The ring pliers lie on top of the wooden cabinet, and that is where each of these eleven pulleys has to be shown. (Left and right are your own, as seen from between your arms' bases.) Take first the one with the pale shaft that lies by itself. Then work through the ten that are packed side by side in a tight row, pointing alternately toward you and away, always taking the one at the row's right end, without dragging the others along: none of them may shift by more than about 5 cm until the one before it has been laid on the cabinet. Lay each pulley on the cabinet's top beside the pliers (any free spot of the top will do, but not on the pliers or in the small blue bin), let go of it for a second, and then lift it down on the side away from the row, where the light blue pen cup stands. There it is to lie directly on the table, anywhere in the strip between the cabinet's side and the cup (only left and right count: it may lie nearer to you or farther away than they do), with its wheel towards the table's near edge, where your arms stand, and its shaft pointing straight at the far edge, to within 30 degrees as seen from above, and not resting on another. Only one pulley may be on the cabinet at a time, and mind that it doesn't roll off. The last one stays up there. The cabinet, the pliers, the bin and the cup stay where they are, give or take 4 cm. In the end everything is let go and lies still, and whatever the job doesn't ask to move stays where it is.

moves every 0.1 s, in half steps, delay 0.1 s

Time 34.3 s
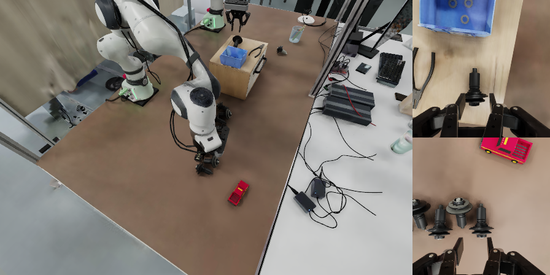C555 R494687347498600499471498404041e433570439 L545639538499600502406499533042e539568657

R528556484504502494500 L512522479
R526536491504502494500 L510514481
R523524492504500494500 L511510483
R521518495502500495500 L510506486
R520518495502500495500 L510506486
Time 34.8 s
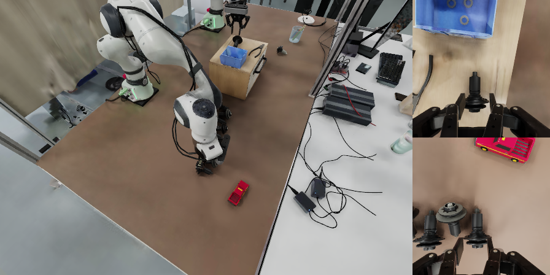C555 R496691346498600499471498404041e435574436 L545641537499600502406498533042e539569656

R518520498502500495500 L510506486
R518520498502500495500 L509506488
R516518498 L505504490
R514514497 L502502493
R508508497 L501498496
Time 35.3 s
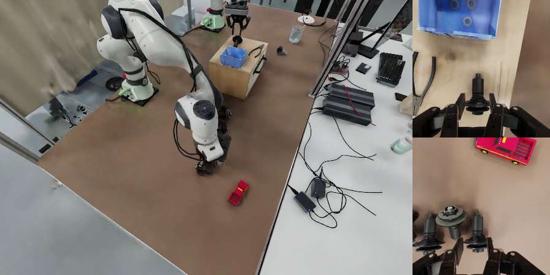C555 R497693346499600499470499405041e436575435 L546642536501600501406500533042e539569656

R503502497 L501496496
L501496497
R498496501
R499496503
R499498504
